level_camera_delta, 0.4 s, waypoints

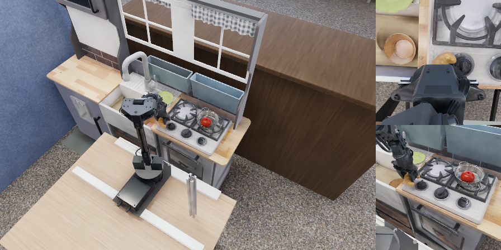R -122 922 757, 9 99 13, 89 -2 -46, 33. Camera 958, 0 79 62, 100 0 0

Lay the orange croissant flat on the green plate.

R498483502503500501467
